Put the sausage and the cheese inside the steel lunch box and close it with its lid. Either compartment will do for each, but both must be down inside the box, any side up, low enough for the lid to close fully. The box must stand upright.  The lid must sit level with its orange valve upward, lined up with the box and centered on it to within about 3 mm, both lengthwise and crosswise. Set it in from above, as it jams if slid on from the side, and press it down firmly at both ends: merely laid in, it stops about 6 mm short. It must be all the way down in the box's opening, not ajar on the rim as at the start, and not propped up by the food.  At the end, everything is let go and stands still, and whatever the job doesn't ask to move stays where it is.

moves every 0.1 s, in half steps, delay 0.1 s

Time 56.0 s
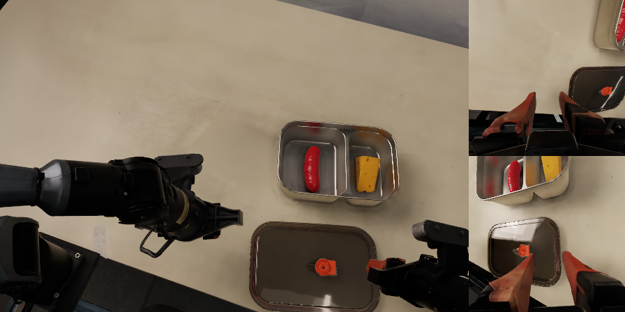C564 R560663279469586541593537493044 L488660294526596507596474496037

R498496501 L559500469494504489500
R498496501 L557500470493502492500
R498496501 L559500469493504492500
R498496501 L552500472495504491500
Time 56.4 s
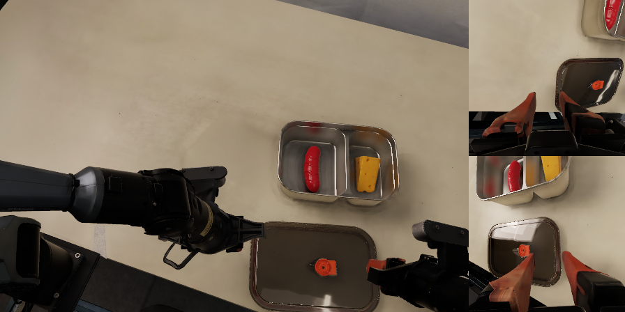C564 R560663279469586541593537493044 L497662289530595503595470495037

R496496501 L543498477495504491500
R496496501 L537498479497502492500
R498498501 L532496483498502494500
L528494484498502494500
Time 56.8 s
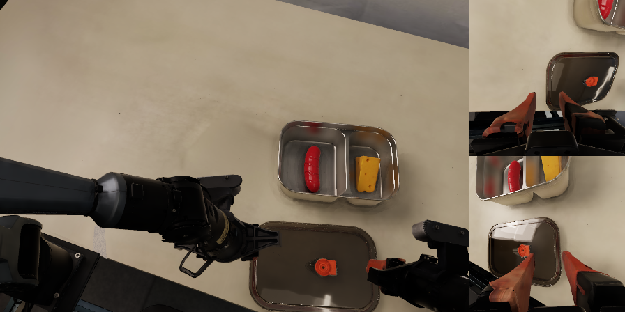C564 R560663279469586541593537493044 L503663286532595500595468495037

R498496501 L527494487498502494500
R496496499 L527494487498502494500
R496496501 L527494487498502494500
R498498501 L523494488498502494500
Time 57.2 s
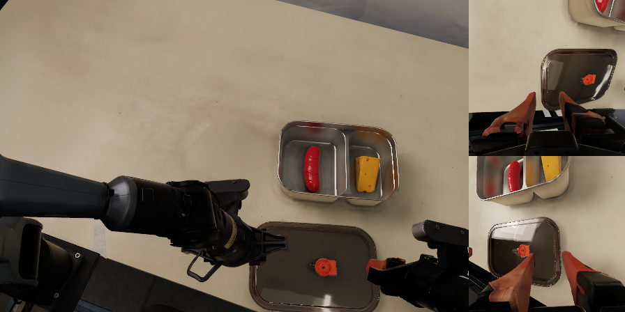C564 R560663279469586541593537493044 L505664284533594499594467495037

L518494490
L515492493
R496498499 L513490494
R496498499 L511490494
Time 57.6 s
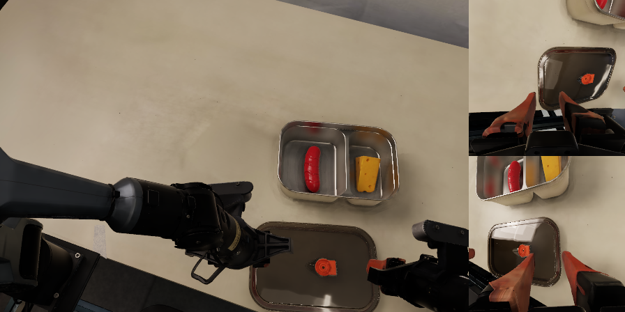C564 R560663279469586541593537493044 L507664283534594499594466496037

R498498501 L511490494
R498498501 L509492495
R496498499 L509492495
R496498499 L509492495
L509492495
L509492495
L509492497
L508494497
L504496499
hold
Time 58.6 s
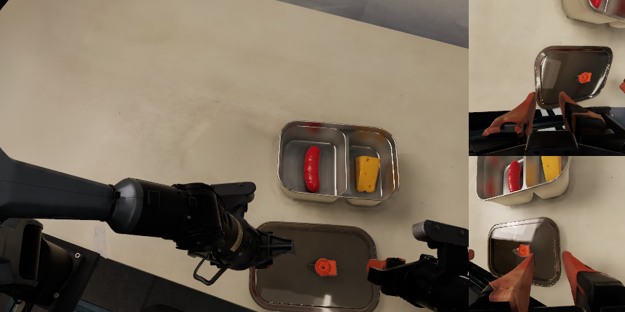C564 R560663279469586541593537494044 L508664283535594498594465495037

hold
hold
hold
hold
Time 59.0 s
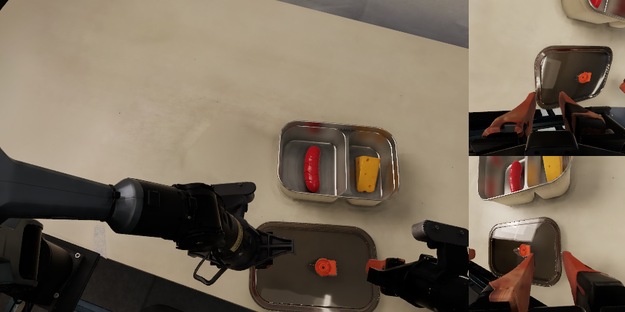C564 R559663279468585541593537494044 L508664283535594498594465495037

R501524502 L503522501500502500508
R499546504500504500500 L505546503500504500508
R502556506 L503558503
R506556506501504496500 L497560503
R506544504 L495546504
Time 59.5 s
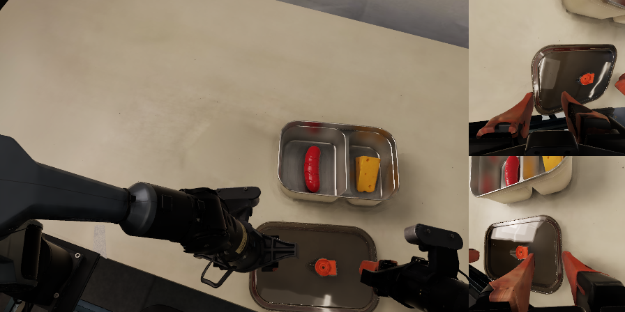C564 R558669280467584542592539494044 L510669283536593498593464493045

R503532503 L495534504
R502526499 L495526504
R499522496 L496524501
R491518497 L501522502
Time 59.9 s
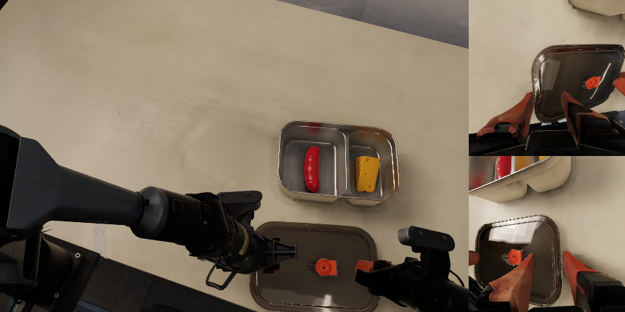C564 R558673281468584544592538494044 L511673283537593498592463493045

R484512497 L506520500
R480510496 L508522499
R472506492 L510522499
R465504491496498508500 L513520500
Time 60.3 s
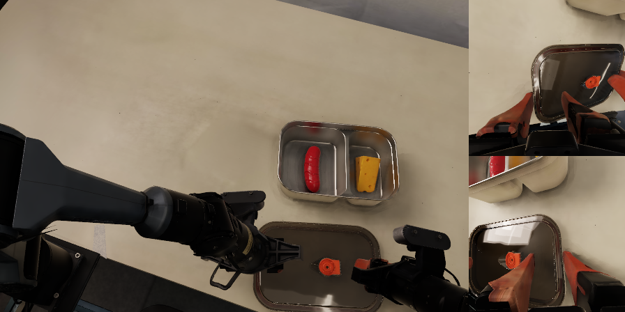C564 R558675282473586544594534492044 L513673283537593497593463493045

R459502491497496509500 L516520499
R457500491498496511500 L519520500
R457498491498494513500 L517520501
R458498489498492513500 L517520501
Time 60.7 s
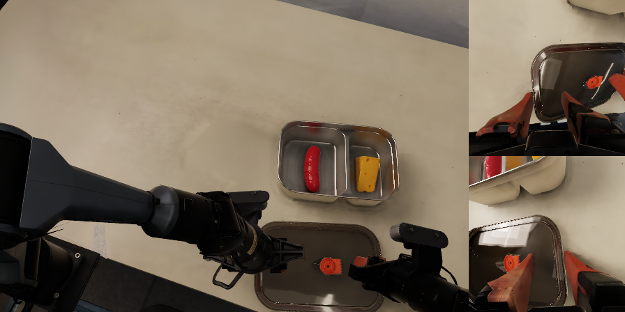C564 R559675283477587544595531490045 L513673283534594497594466494046

R458498487499492515500 L517520501
R458498487499492515500 L517520501
R458498487499490515500 L517520501
R458498487499490515500 L517520501
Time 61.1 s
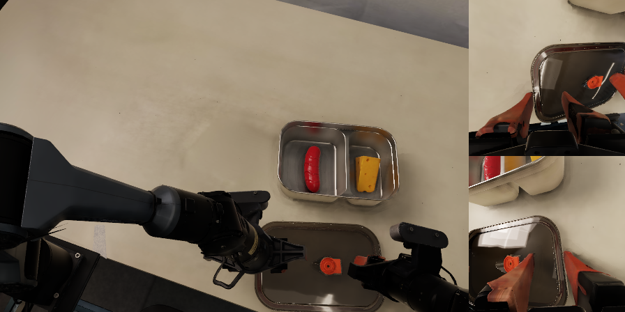C564 R559675283478587545595530488046 L513673282534594497594466494046

R458498487499490515500 L517520501
R458498487499490515500 L517520501
R458474487499490515500 L517496501
R458450487499490515500 L517470501
R456428483495492516500 L517442501
R459414486495490516500 L518414502502502493500
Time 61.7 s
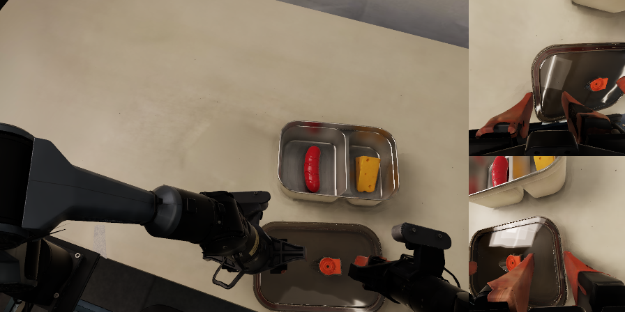C564 R557671282477586546594531489046 L512673282531595496595469494046

R467410484492492513500 L525390506502502489500
R473410482491494510500 L530380507504502486500
R496416501492500503500 L507402521
R509420520 L495420535
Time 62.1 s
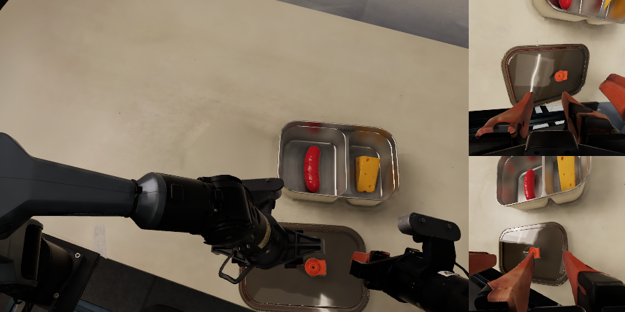C564 R552656281469584544592538493045 L517656282537593496592463492046

R517448549 L498450562501502504500
R521472569499504498500 L504474581
R519492555 L502490563
R524500564501506496500 L504502562
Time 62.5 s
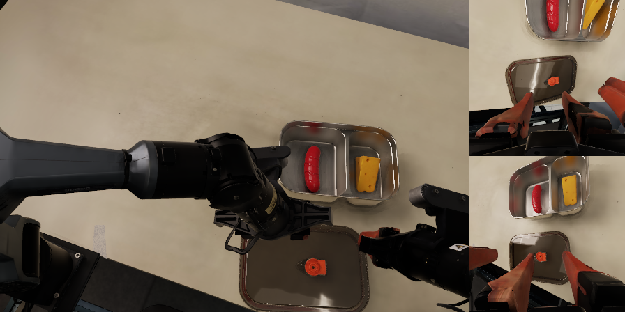C564 R553647287468585542592539492045 L519648291537593497592463491046

R526502576501506497500 L507508570499502504500
R523498568503506497500 L504508556
R522498573505506496500 L504510562
R523500581503506497500 L507510570497502505500
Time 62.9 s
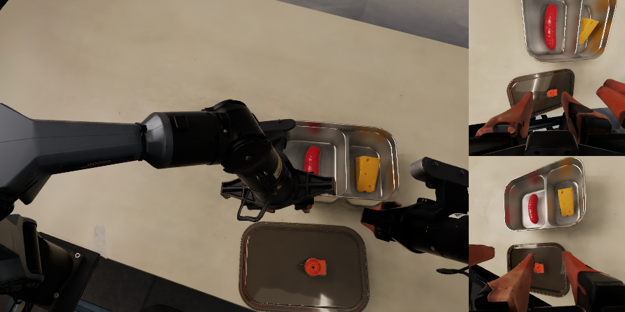C564 R555648296468586541592539490045 L521648301537593497592463490046

R521500569503506497500 L504508556
R524500572503506497500 L504508562
R524500576504506499500 L505508566
R520500567504506499500 L505506553499502503500
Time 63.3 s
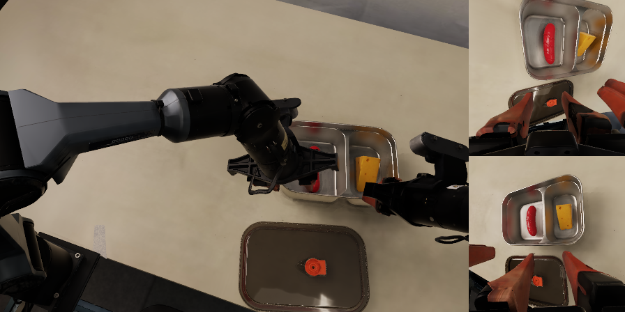C564 R558649306469586540592538490045 L524649311536593496592463489046

R520500565504506499500 L503506552
R518500559503506497500 L501506548
R518500559503506497500 L501506546
R518500553503506497500 L499506542497502505500
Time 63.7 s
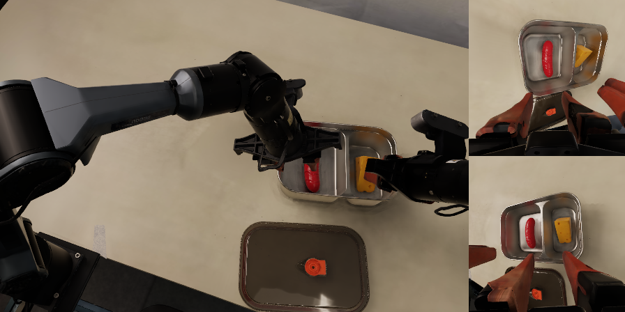C564 R560649315469586541592539489045 L526650320537593496592463488046

R515500537503504497500 L496504527
R515500531503504497500 L496504520
R514500529503504497500 L496504518
R513500532503504497500 L496502520
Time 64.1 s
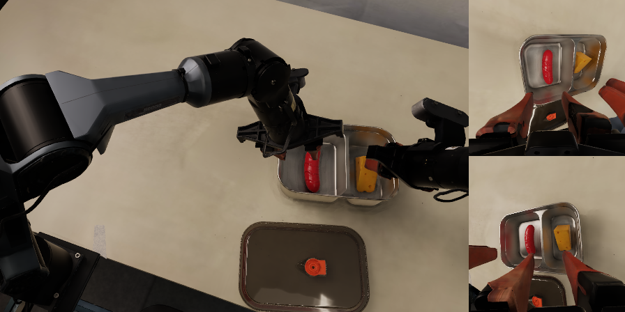C564 R561650319469586541591539488045 L527650325536593495592464487046

R513500532503504497500 L494502521
R513500532503504497500 L494504519
R513500532503504497500 L494504519
R511500528503504495500 L495504516
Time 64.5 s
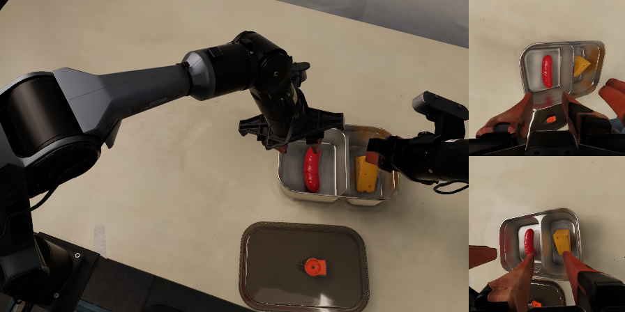C564 R562650322469586541591539488045 L528651328536593495592464487046

R511498521503504495500 L493502511
R510498516503504495500 L491502505
R511500513503502495500 L491502503
R511500513 L492502503
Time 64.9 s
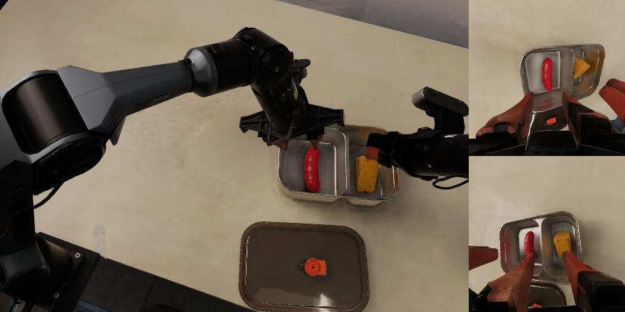C564 R562650324469586542591539487045 L528651329535593495592464487046

R511500513503502495500 L492502501
R511500513503502495500 L490502501
R511500513 L490502501
R511500513 L490502501
R510500511 L492502501
R510500511 L490502501
R510500511 L492502503
R510500511 L494502502
R510500511 L494502502
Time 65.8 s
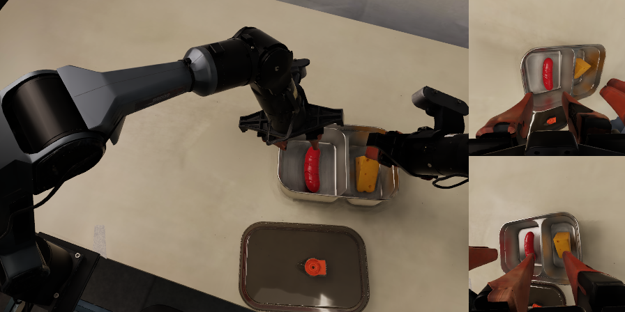C564 R562650324469586542591539487045 L528651329535593495593464487046

R508500510 L494502502
R504500507 L494500500
R503500503 L494502500
L496502501
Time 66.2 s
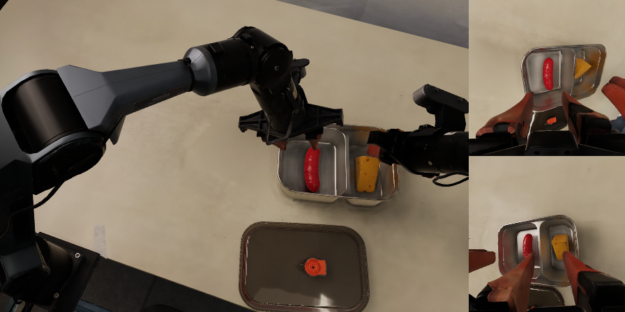C564 R563650325471586542592538487045 L527651329535594495593465487046

L496502501
L496500501
hold
hold
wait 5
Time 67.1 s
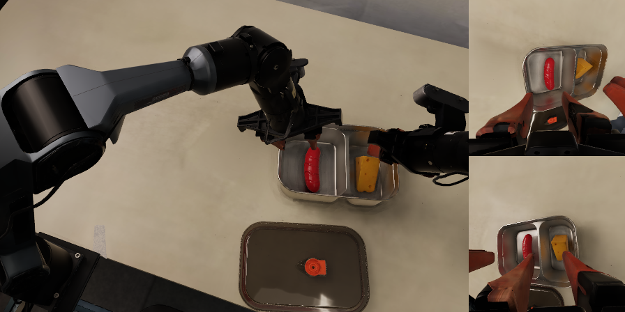C564 R563650325471586543592537487045 L527651329534594494593465488046

hold
R497504478496498501500 L489506479
R492508458494494502500 L477512457
R488512432488492502500 L468518437499496498500
R485512417486488503500 L469516426501496497500
R483512413484488503500 L470514424503494495500
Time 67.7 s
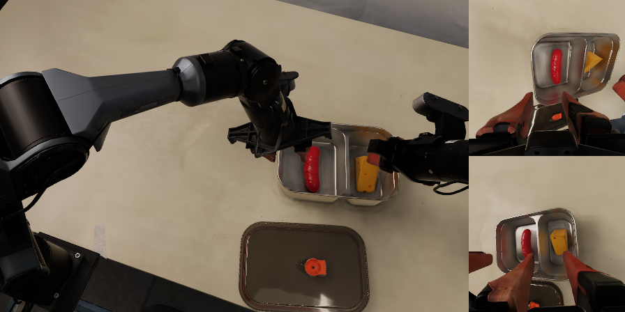C564 R562651320471587540592537487045 L522654323533594493594467488046

R482512409484486503500 L470514424503494495500
R483512406482486504500 L468516424503494495500
R483514405482486504500 L466518423503494497500
R485510431486490503500 L478510448
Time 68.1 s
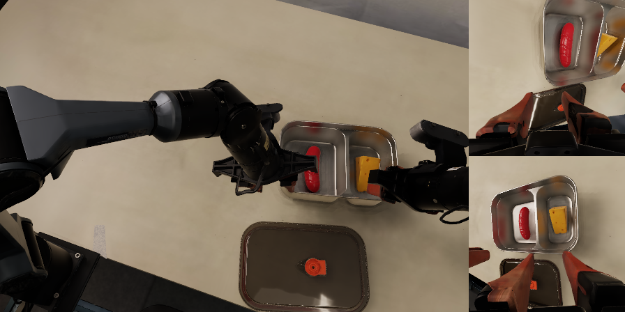C564 R561653307468589532592537489045 L516657310534594495594466490046

R485512431486488503500 L476510449
R485514425486488503500 L473514444503496497500
R482516409484486503500 L464518430
R485512431487490504500 L475514451
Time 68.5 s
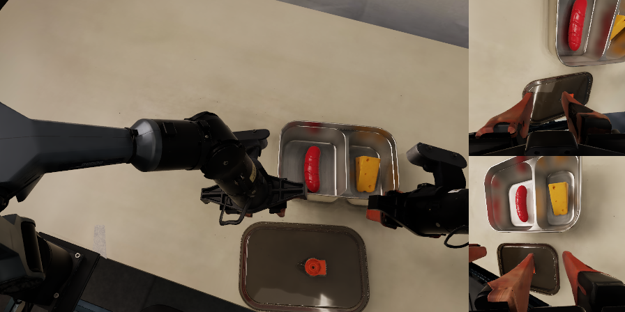C564 R559654297467591524593536491045 L512659300534594495594465493046

R486518439489490504500 L476512455503498497500
R488524445491492503500 L477510457503498497500
R487526443491492503500 L474512454504498499500
R489524449491492503500 L476510461
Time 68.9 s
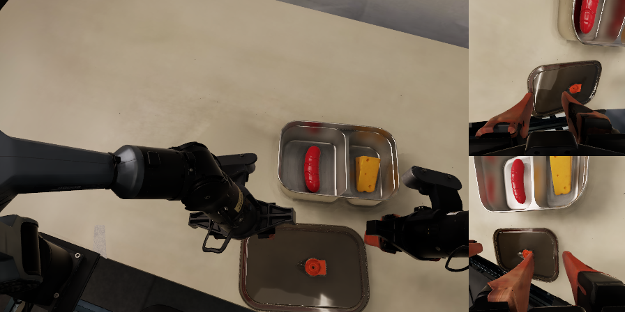C564 R558657288465592518593537493045 L507661292534594495594465494046

R490518459492494503500 L482508470506498498500
R491516467494494502500 L485506475
R493516473 L489506479
R494516477 L490506482
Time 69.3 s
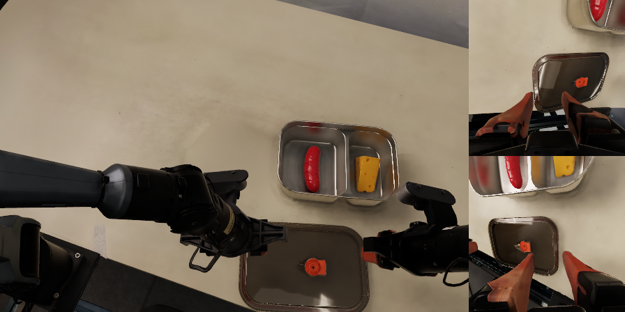C564 R557660283464592513593537494045 L504663286534594497594466495046

R495514479 L490504484
R496514480498498501500 L489504485503500497500
R494512481 L489504485
R495510485 L491502486
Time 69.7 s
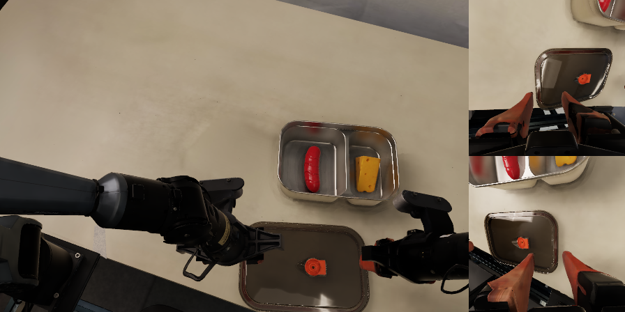C564 R557662281464592512593537495045 L503663284534594497594466496046

R496508487 L495502491
R494504489 L497500497
R495502491
R495502491
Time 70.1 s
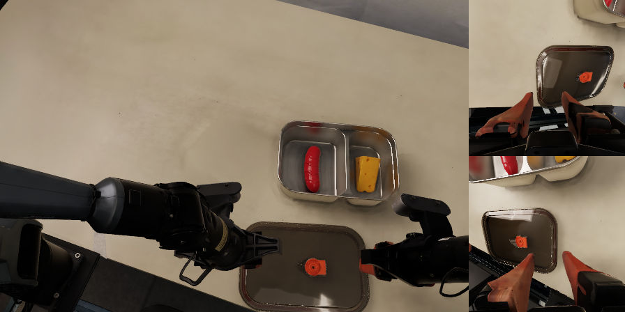C564 R557663280464593512593537495045 L503664283534594498594465497046

R495502491
R495502491
R495502491
R493502492
R494500496
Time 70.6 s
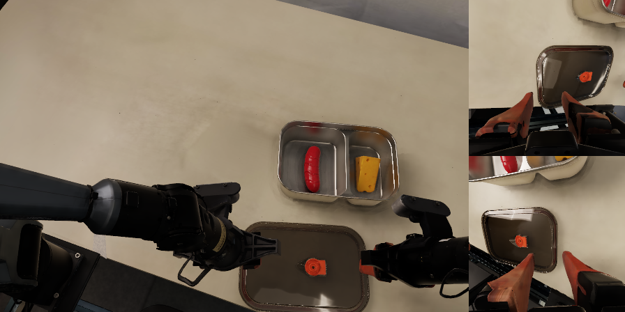C564 R557663279464593511593537495045 L502664283535594498593465495046

R497500497
hold
hold
hold
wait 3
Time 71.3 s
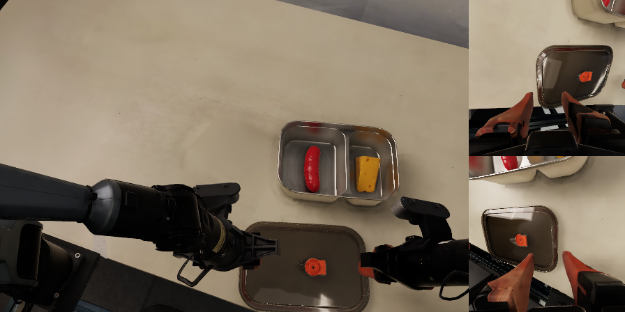C564 R556664279464592511593537495045 L502664283535593499593465495046

hold
hold
R499520503 L501520502
R499534504498502501500 L501536502498502501500
R499534504 L501536502
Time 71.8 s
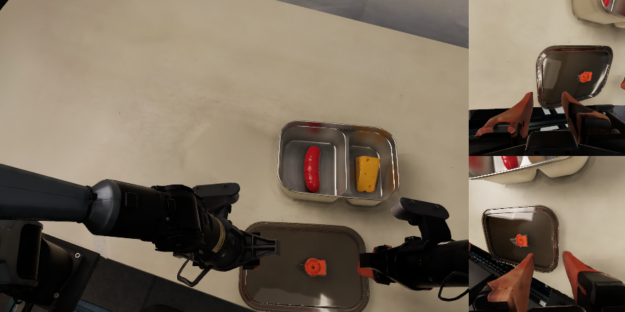C564 R556665279463592512593538495045 L502664283536593499593464495046

R499534504 L501538502
R497532503 L503534503498502501500
R496532499498500501500 L501534504
R496524499 L501526504
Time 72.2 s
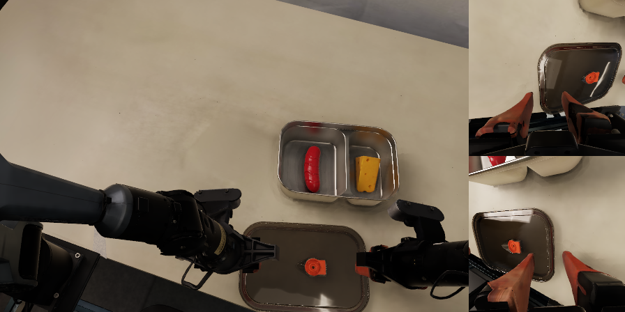C564 R557670280464592513593537493045 L503670282536593498593464492046

R496520499 L501524504
R496520499 L501522504
R493520498 L499524504
R492520496 L501524504
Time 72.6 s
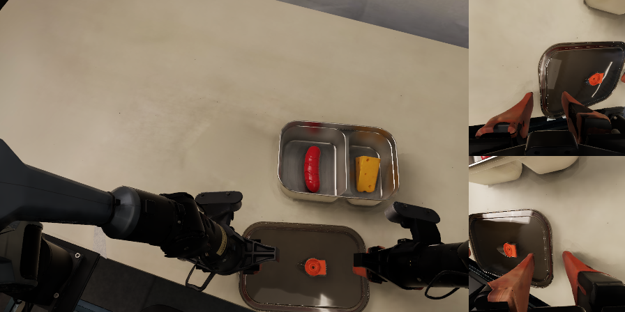C564 R557673281464592513593537493045 L503672282537593497593463492046

R492520496 L501524504
R492516496 L501518504
R495510497 L499514504
R495506497 L499510503
